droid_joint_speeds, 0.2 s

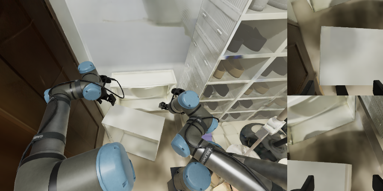R joints -47 -52 -137 -59 77 59, 362 -182 483, 42 5 -90, -29 -94 -19, 87. L joints -74 -81 -112 -79 85 35, 440 212 483, 1 -12 -99, -31 -94 11, 88. Camera -76 -5 1190, 63 -3 -78, -6 -100 -2

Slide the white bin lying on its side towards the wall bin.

[0.19, -0.31, -0.43, 0.72, 0.04, 0.76, 0.01, -0.18, -0.83, 0.40, -0.34, 0.17, 0.31, 0.00]
